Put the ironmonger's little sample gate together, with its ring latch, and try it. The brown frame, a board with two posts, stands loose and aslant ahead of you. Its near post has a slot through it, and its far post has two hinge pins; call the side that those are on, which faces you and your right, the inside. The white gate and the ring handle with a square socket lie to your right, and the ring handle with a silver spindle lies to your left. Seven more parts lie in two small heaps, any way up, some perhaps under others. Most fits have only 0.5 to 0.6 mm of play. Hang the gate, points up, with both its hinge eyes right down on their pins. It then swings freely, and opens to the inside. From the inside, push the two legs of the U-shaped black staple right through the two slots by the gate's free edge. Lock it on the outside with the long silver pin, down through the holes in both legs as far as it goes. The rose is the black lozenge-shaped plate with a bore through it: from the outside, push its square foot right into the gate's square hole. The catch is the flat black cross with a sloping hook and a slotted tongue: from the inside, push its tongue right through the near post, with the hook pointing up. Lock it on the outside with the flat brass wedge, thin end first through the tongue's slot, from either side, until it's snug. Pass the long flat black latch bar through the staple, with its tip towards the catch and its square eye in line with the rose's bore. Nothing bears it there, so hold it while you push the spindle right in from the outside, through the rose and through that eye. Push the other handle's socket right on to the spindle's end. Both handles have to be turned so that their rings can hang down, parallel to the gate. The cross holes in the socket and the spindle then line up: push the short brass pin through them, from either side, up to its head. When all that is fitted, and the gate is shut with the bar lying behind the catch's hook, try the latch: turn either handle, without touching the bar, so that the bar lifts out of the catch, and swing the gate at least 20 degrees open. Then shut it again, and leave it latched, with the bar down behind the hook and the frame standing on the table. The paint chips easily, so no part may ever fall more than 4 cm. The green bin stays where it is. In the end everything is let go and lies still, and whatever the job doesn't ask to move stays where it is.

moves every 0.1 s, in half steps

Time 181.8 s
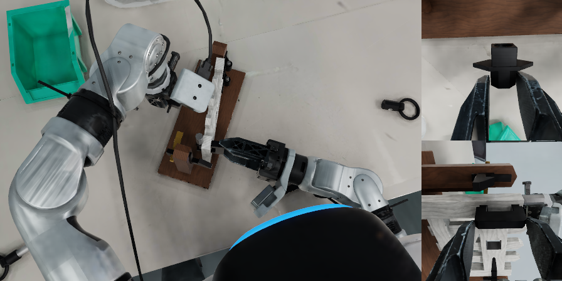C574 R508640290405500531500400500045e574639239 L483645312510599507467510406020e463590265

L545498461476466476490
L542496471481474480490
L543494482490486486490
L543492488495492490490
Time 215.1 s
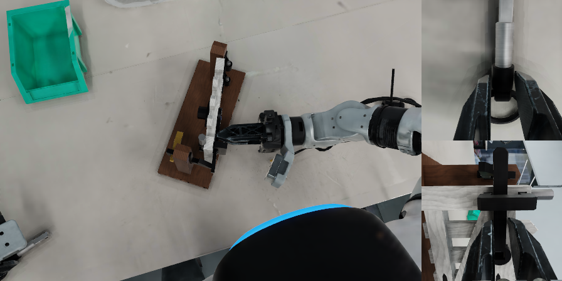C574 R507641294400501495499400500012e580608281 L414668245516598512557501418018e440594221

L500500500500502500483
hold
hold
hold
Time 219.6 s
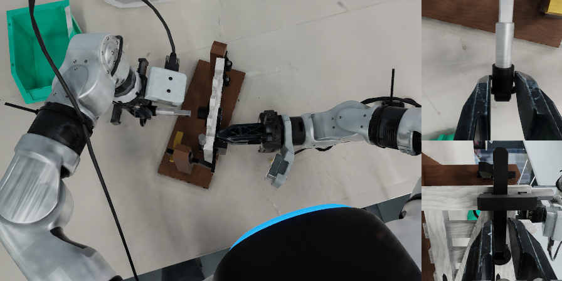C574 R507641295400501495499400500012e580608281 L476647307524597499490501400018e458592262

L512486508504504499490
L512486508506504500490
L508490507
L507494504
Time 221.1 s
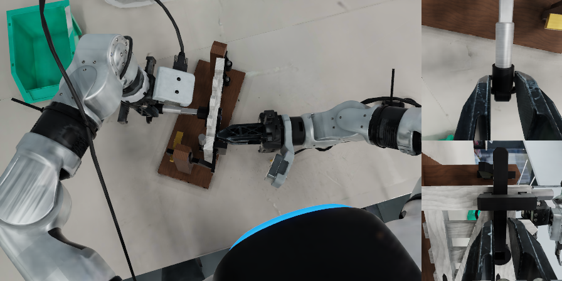C574 R507641295400501495499400500012e580608281 L479645308524597502488505401018e458591261

L502500501
L502502499
L504502499e505488504
L504502501e507488504
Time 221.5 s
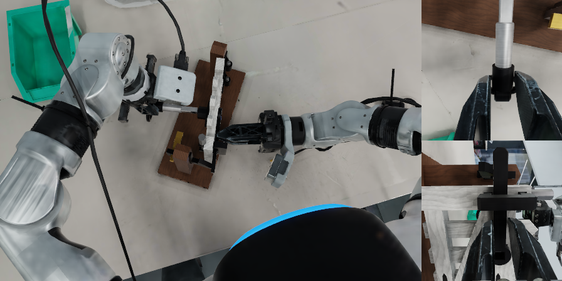C574 R507641295400501495499400500012e580608281 L479644308523597504488507401018e458590261

L501504496
L501504496496500501490
L500500494
L500502492498498501490
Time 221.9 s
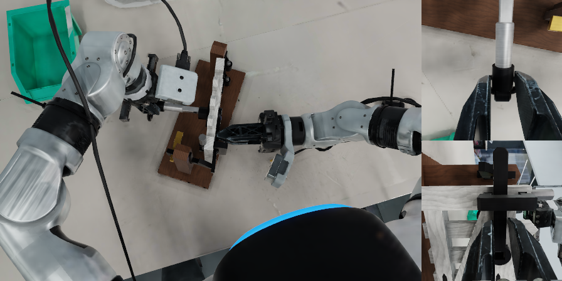C574 R507641295400501495499400500012e580608281 L479644308522597503488506401018e458589262

L498506491498496499490
L500510494499496498490
L501508498497500497490
L502510501
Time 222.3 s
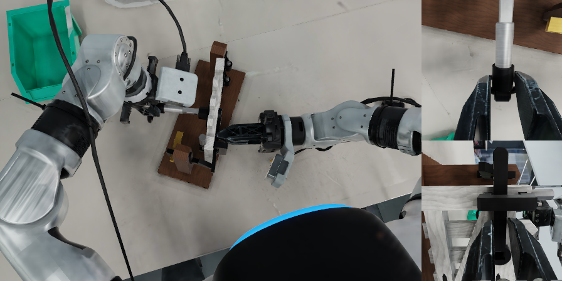C574 R507641295400501495499400500012e580608281 L480645308523597503488506401018e458589261

L502506501
L502502499498500499490
L503502497
L504502495
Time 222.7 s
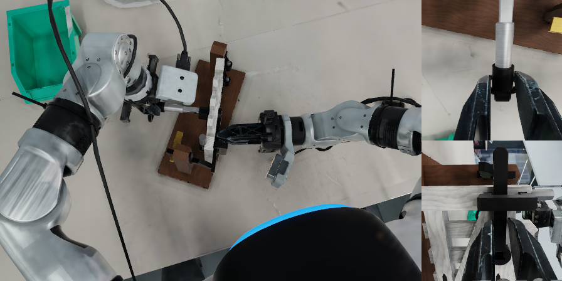C574 R507641295400501495499400500012e580608281 L480645308523597503488506401018e459589262

L504502495e502488501
L503502497e502490501
L502504494
L504506495
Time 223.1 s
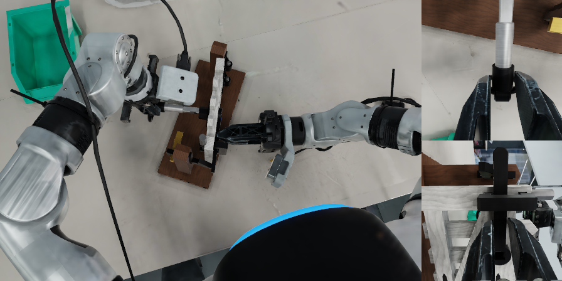C574 R507641295400501495499400500012e580608281 L480645308522597503488506401018e459588262

L504504495
L503502497
L503502497
hold
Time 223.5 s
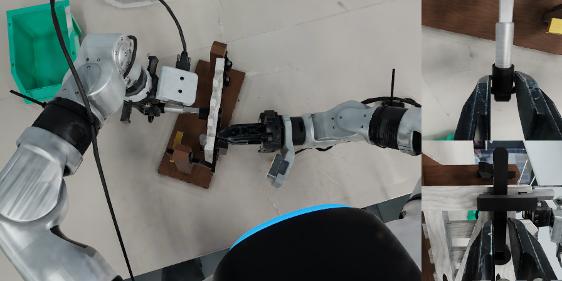C574 R507641294400501495499400500012e580608281 L480645308523597503489505401018e459588262

hold
hold
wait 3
L496498501
L491496502502498499490
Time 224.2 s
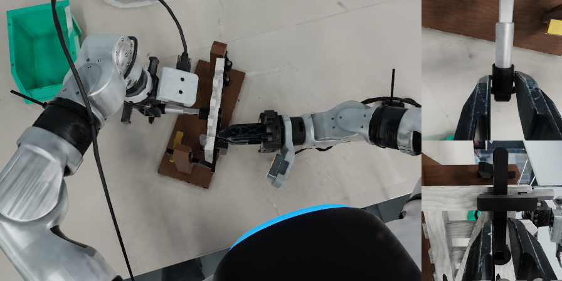C574 R507641294400501495499400500012e580608281 L480645308523597502488505401018e459588262

L491496502
L491498502
L493498502
L493498502
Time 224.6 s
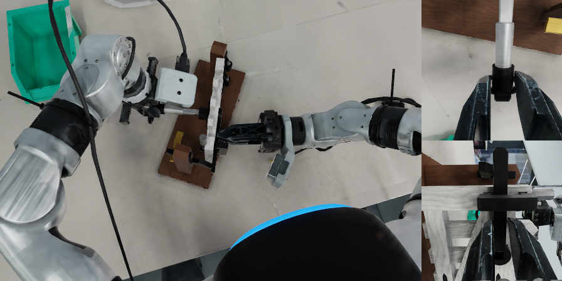C574 R507641295400501495499400500012e580608281 L480645308524597503488506401018e458588261

L495498503
L498498501
hold
L500500500
L502498501
L501496502
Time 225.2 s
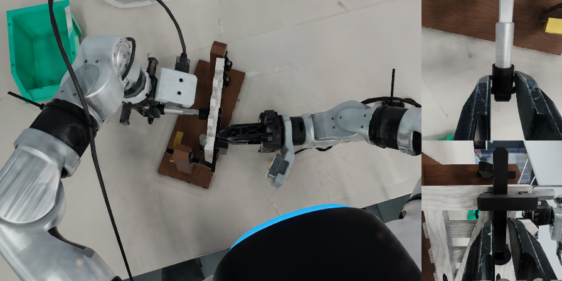C574 R507641295400501495499400500012e580608281 L480645307524597503489506401018e458588261

L500498500
L501498498500496500490
L502500499501498498490
L504502501
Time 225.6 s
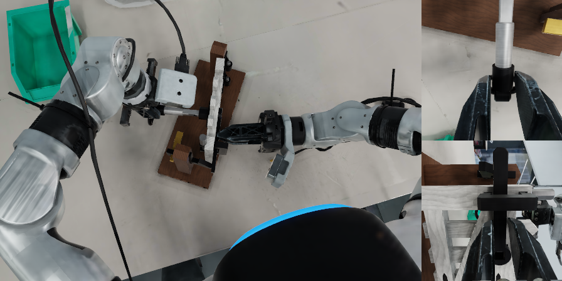C574 R507641295400501495499400500012e580608281 L480645307524597503490505401018e458588261

L504500507501502498490
L503500509
L504496507502502501490
L503492503
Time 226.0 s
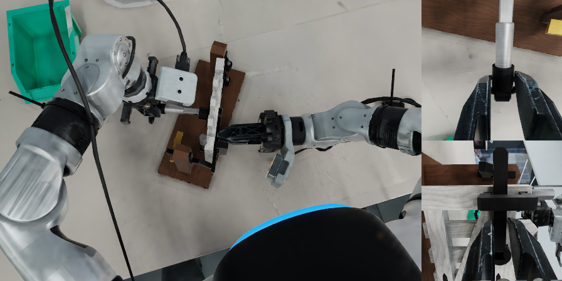C574 R507641295400501495499400500012e580608281 L480645308524597502489505401018e459588262

L502494499
L503494497e501484498
L504496499e502488501
L507500498
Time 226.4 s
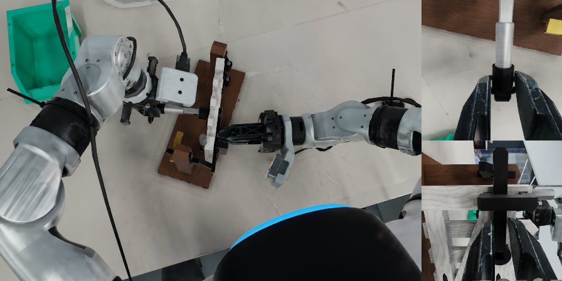C574 R507641295400501495499400500012e580608281 L480645308523597503490506401018e459587262

L506500500
L506500500
L506500500
L506500500
L506500500
L506500500
L506500500
L504500499
L504500499
L504500499
hold
L491498502
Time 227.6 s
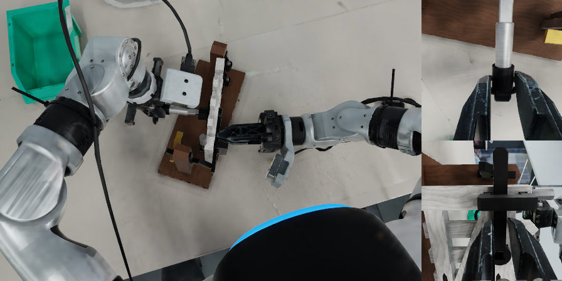C574 R507641295400501495499400500012e580608281 L482645307525597503488506401018e459587262

L491498502
L491498502
L502500501498498499490
L513500500
L515502498
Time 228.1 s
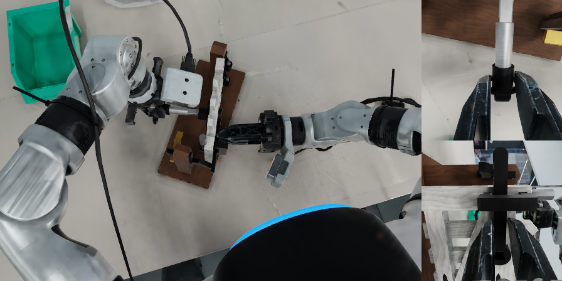C574 R507641294400501495499400500012e580608281 L482645307524597502489505401018e459587262

L518502497
L520502498
L517500499
L517500499
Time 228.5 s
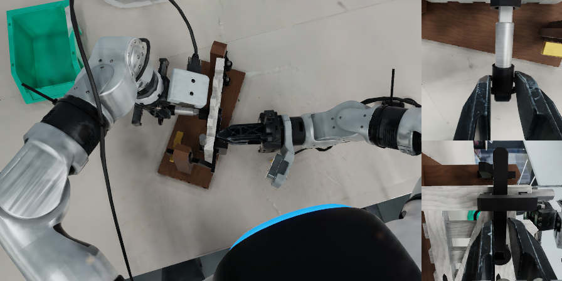C574 R507641294400501495499400500012e580608281 L484645307524597502489505401018e460586263

L520500498
L517500499
L513502500
L509500498
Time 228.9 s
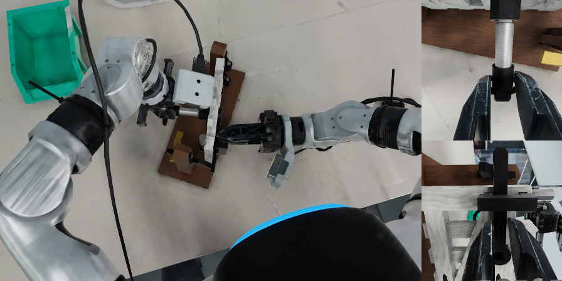C574 R507641294400501495499400500012e580608281 L486645307524597502489505401018e461586263

L506500500
L506500500
L504500499
hold
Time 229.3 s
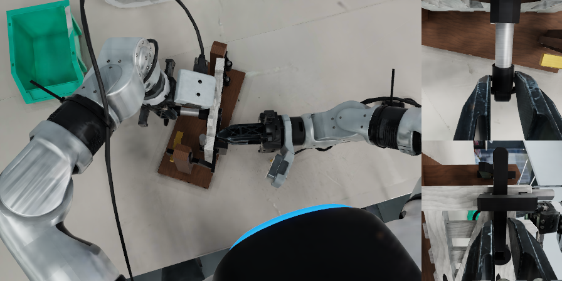C574 R507641294400501495499400500012e580608281 L487645307524597502489505401018e461586263

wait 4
R502502501
hold
L502500501
L504500501
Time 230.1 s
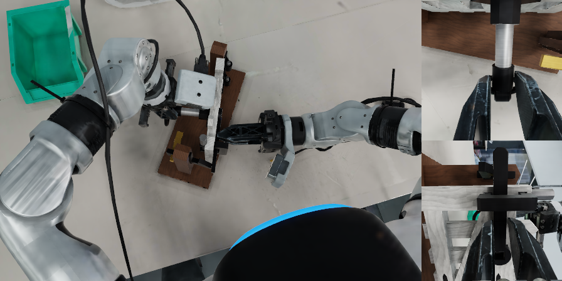C574 R507641294400501495499400500012e580608281 L487645307525597503489505401018e461586263

L504500501
L504500499
R501502498
R500504500
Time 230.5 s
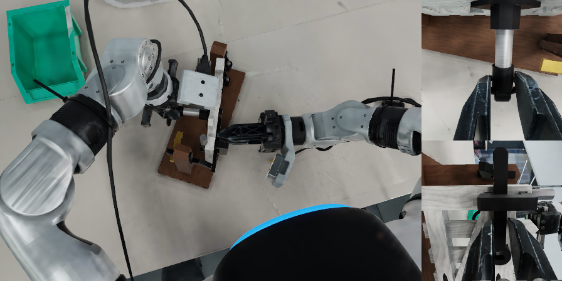C574 R507641295400501495499400500012e580608281 L488645307525597503488506401018e461586263

L500500500
R500502500
R500498500
R501496498 L502500501
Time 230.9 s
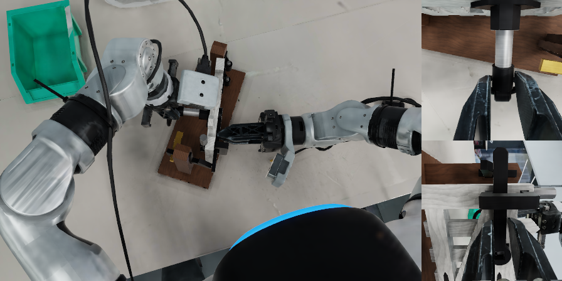C574 R507641295400501495499400499012e580608281 L488645307525597502489505401018e461586263

R499496498
R499498498
R499502498
R500504500 L502500501
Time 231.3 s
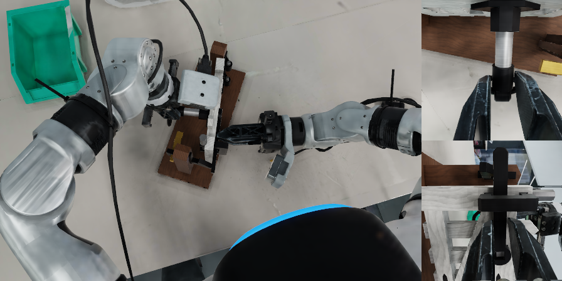C574 R507641294400501495499400499012e580608281 L488645306525597502489505401018e461586263

R501504502
R501502502 L504500499
R501500502 L504500499
L504500499
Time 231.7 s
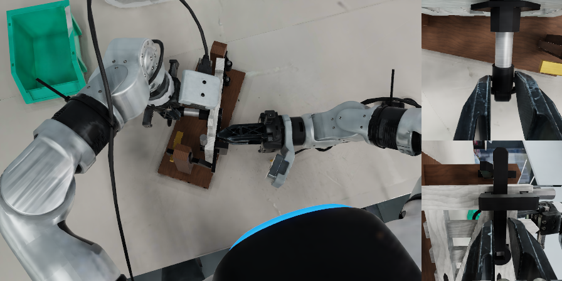C574 R507641295400501495499400500012e580608281 L488645306524597502489505401018e461586263

R500498500 L506500500
L506500500
R500500500 L509500498
L506500500
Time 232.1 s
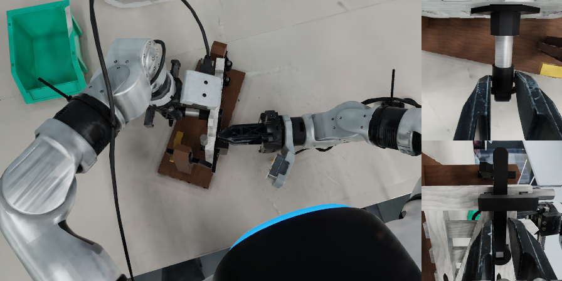C574 R507641294400501495499400500012e580608281 L489645306525597502489505401018e461586264

L504500499
hold
hold
L506500500
L513500498
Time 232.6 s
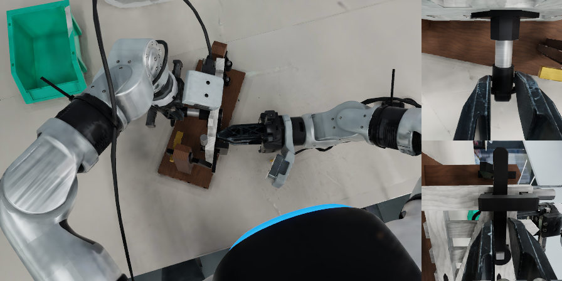C574 R507641294400501495499400500012e580608281 L490645306524597502489505401018e462586264

L520500498
L520500498
L513500498
L511500499
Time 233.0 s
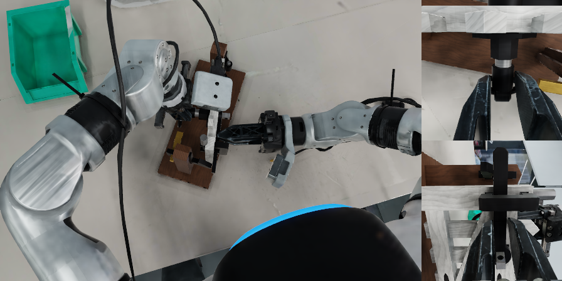C574 R507641294400501494499400500012e580608281 L493645306525597502489505401018e463586265

L513500498
L511500497
L509500498
L507500498
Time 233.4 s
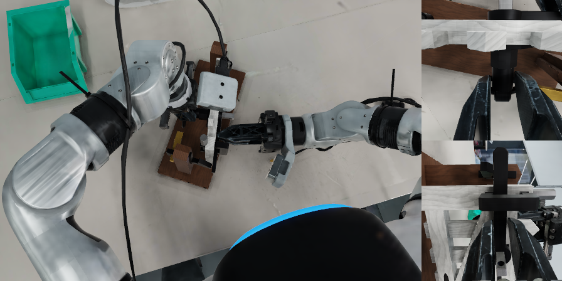C574 R507641295400501495499400500012e580608281 L494645306524597503489505401018e464585265

L506500500
L504500499
L504500499
L504500499
L502500499
L501500498
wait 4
R498500499500500500515 L500500500498500499515
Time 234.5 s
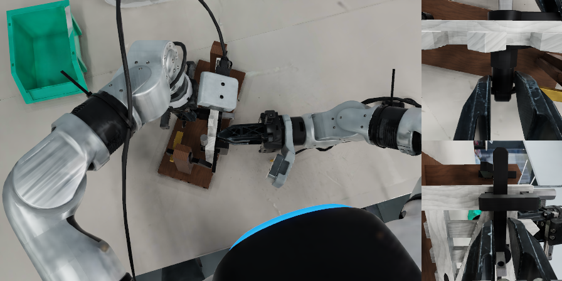C574 R507641295400501495499400500013e580608281 L495645306524597502489505401019e464585265

R498500499500500500515 L500502500498500499515
R498498499500500500511 L498502501499498502512
L489504503499496504500
R507498498 L489496501
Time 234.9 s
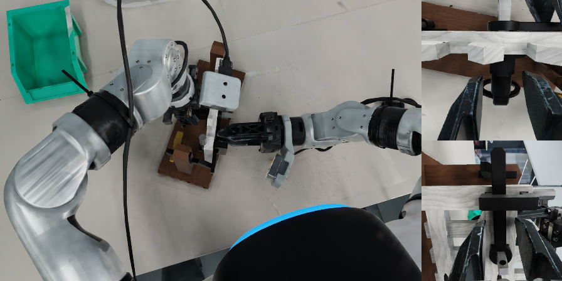C574 R507641295400501495499400500025e580608281 L496645306526597502488505401032e464585265

R516498501 L491488502
R535500502 L492472500501500502500
R549504502 L489458501
R570510509489510488500 L492458500519516508500
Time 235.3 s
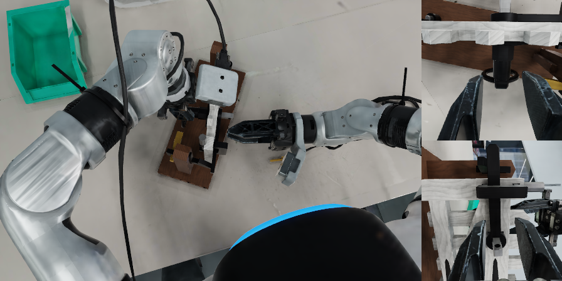C574 R513641296400501496499400500025e583605280 L494639306524597504487507401032e463582264

R582514512477520480500 L499466498534530510500
R591514517464532474500 L501478498550546515500
R590516519456536472500 L504484499555552519500
R592518522450540470500 L504490499558556522500
